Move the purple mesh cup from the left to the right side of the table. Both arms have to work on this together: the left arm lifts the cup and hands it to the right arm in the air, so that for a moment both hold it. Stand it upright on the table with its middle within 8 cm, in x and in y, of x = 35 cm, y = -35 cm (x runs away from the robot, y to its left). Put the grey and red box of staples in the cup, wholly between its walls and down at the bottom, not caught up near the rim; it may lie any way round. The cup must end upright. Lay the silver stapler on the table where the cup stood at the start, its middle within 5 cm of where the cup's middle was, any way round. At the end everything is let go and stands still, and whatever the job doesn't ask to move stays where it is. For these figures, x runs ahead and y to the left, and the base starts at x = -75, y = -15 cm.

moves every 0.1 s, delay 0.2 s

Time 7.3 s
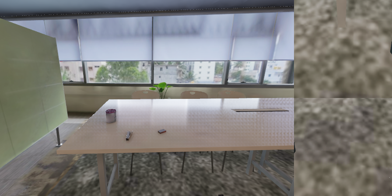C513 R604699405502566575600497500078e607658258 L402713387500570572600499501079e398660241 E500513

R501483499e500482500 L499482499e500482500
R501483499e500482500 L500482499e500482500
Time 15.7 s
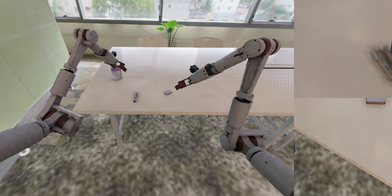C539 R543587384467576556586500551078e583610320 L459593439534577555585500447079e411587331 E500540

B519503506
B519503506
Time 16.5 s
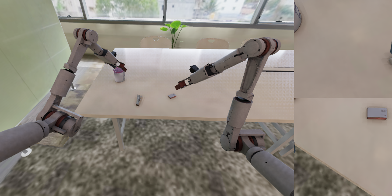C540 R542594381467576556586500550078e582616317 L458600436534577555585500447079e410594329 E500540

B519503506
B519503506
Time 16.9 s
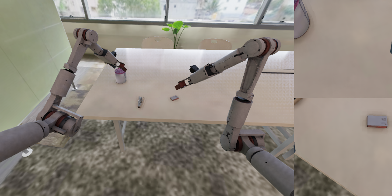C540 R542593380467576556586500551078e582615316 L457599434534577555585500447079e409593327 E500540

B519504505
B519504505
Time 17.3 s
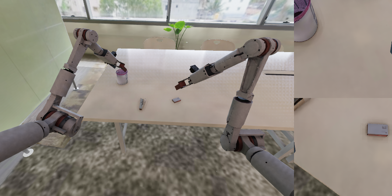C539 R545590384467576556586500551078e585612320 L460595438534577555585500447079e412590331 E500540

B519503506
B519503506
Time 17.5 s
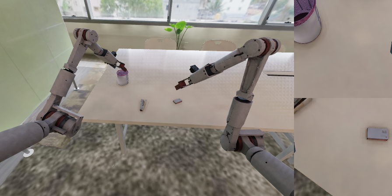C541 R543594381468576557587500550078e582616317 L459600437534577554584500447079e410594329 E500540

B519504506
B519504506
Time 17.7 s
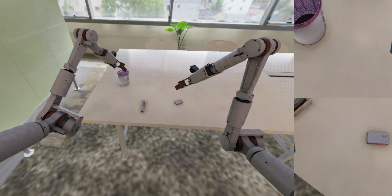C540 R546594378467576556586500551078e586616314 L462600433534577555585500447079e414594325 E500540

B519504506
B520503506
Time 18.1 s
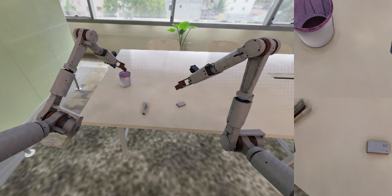C540 R543590382467576556586500552078e584612319 L458595436533577555585500448079e411590328 E500540

B519503506
B519503506
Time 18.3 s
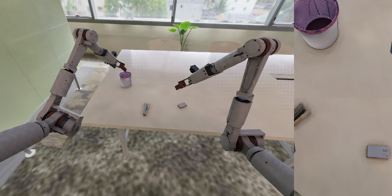C541 R542593381467576556586500551078e582615318 L458598436534577555585500447079e409592328 E500540

B519503506
B519503506
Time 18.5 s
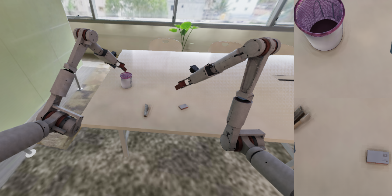C540 R544592380468576556586500550078e583615316 L460598435534577555585500447079e411592328 E500540

B519504506
B519504506
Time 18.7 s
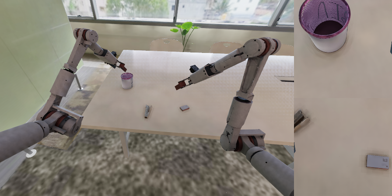C540 R546593383467576556586500551078e586615319 L462598437534577555585500448079e414593329 E500540

B519504505
B519503505
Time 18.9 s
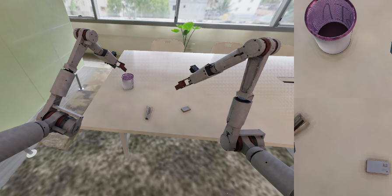C540 R544587382467576556586500550078e584610319 L460593438534577555585500447079e412587330 E500540

B519503506
B519503506
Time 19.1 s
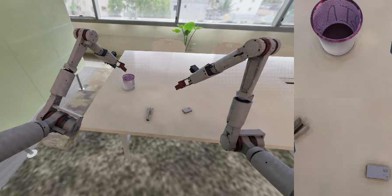C540 R543590380467576556586500552078e584612317 L458595434533577555586500448079e411590326 E500540

B519503506
B515503504
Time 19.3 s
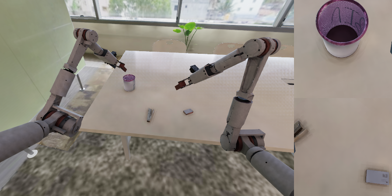C540 R542591380468576557587500549078e581614316 L459597436535577554584500446079e409591329 E500540

B510502503
B505501502
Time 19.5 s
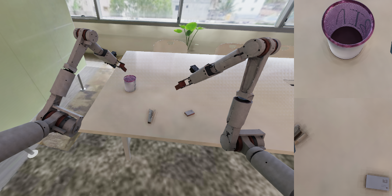C540 R540592383467576556586500551078e580615320 L455598437534577555585500448079e408592329 E500540

hold
hold
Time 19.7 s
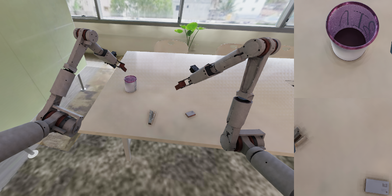C540 R544590381467576556586500550078e583613317 L459596436534577555585500447079e411590329 E500540

hold
L501509506500501500460
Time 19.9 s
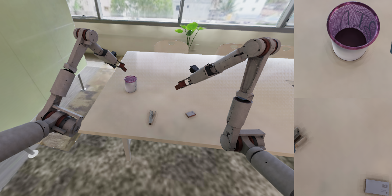C540 R544590381467576556586500550078e583613317 L460596436534577555585500447079e411590329 E500540

L502517513499501500460
L502530520499500501461
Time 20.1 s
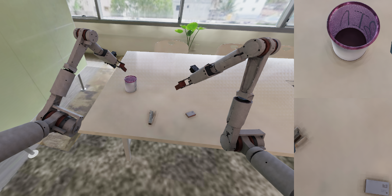C540 R544590381467576556586500550078e583613317 L460596437534576555584500446074e411590329 E500540

L502538525500500501480
L504538523
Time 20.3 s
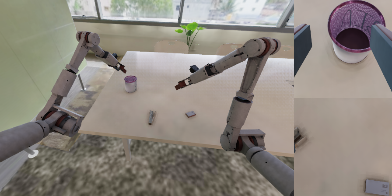C540 R544590381467576556586500550078e583613317 L460601440535577554584500446043e411590329 E500540

L506537521
L507529515e500492503
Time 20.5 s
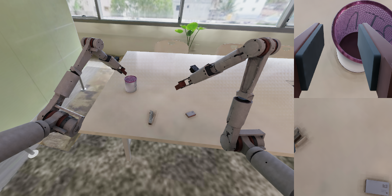C540 R544590381467576556586500550078e583613317 L461609446535576554584500446030e412590329 E500540

L506522511e499492503
L503515507
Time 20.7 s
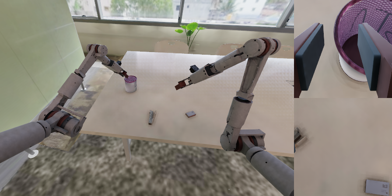C540 R544590381468576556586500550078e583613317 L463617450535577554584500446030e413590329 E500540

L503510504
L502504503
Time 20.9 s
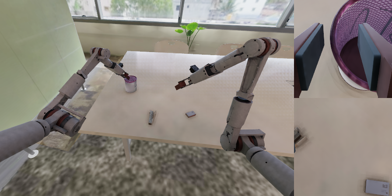C540 R544590381468576556586500550078e583613317 L464621452535577554584500446030e413589329 E500540

hold
hold
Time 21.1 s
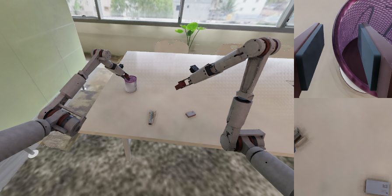C540 R544590381468576556586500550078e583613317 L464623453535577554584500446030e413588329 E500540

hold
hold
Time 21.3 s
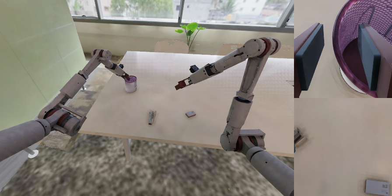C540 R544590381468576556586500550078e583613317 L464623453535577554584500446030e413588330 E500540

L500500500499501500470
L499500501499501500470
L499499501500500500481
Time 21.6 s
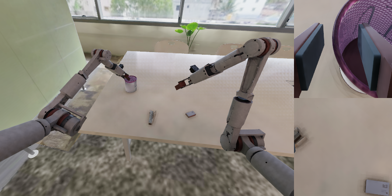C540 R544590381468576556586500550078e583613317 L464623453535577553584500446024e413588330 E500540

L499500500500500500491
L500500500500500500491
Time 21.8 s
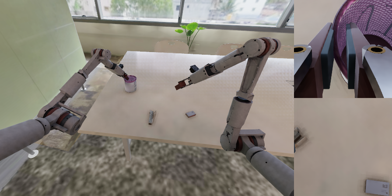C540 R544590381468576556586500550078e583613317 L464623453535577553584500445009e413587330 E500540

L500500500500500500491
hold
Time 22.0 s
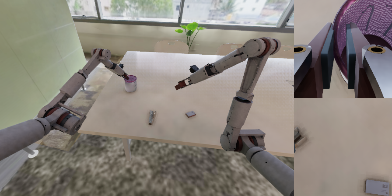C540 R544590381468576556586500550078e583613317 L464623453535577553584500445009e413587330 E500540

hold
hold
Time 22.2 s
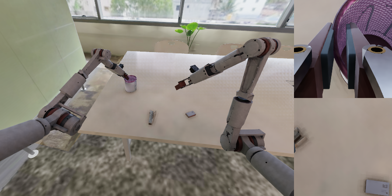C540 R544590381468576556586500550078e583613317 L464623453535577553584500445009e413587330 E500540

hold
R495498503499498500500 L500488500500501500491
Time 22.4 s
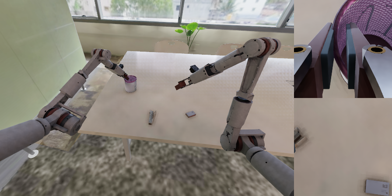C540 R544590381468576556586500550078e583613317 L464623453535577553584500445009e413587330 E500540

R489498504499497500500 L501477499500502500491
R483497506500496500500 L508468488500504500491
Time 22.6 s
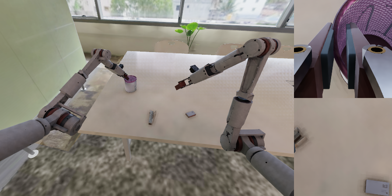C540 R543591381467576556586500551078e583613317 L464623453535577553584500445009e413587330 E500540

R478496508500495500500 L515465477500505499491
R473496509500494500500 L523478465501505499491
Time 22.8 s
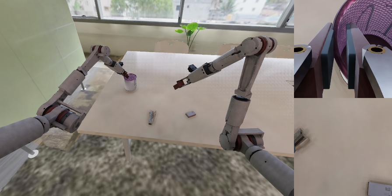C540 R541590382466576555585500553078e582612318 L464617452536578552582500443009e413585331 E500540

R469496510500493500500e480491502 L528493455501505500491
R467495511500492500500e479489502 L532501450500505500491
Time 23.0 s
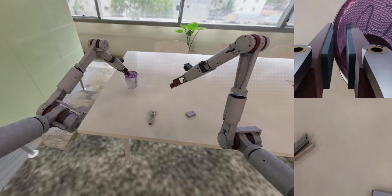C540 R536590384464576553583500556078e579610318 L468610446538577551580500440009e413586330 E500540

R465494511500492500500 L533501450500505500491e498527489
R469495510500493500500 L532501451500505500491e496523490
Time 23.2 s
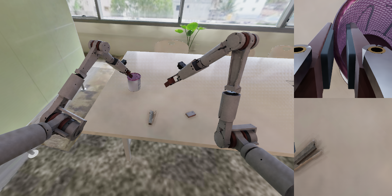C540 R529589386461576551579500561078e576608319 L475609436540577549578500437009e414593328 E500540

R473495509500494500500 L529502451500505500491
R477496507500495500500 L527502457500504500491
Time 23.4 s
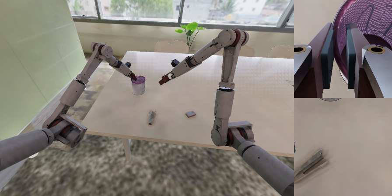C540 R522588389458576549576500565078e572606320 L482609425542577548575500434009e414599325 E500540

R481497506500496500500 L524502464500504500491
R485497505500497500500 L519500472500503500491e496506497
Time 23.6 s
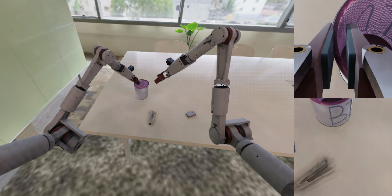C540 R517587391456576547573500568078e570604320 L488609415543577547573500432009e414604323 E500540

R488497504500497500500 L513500479500502500491e491502500
R494498502 L505500491
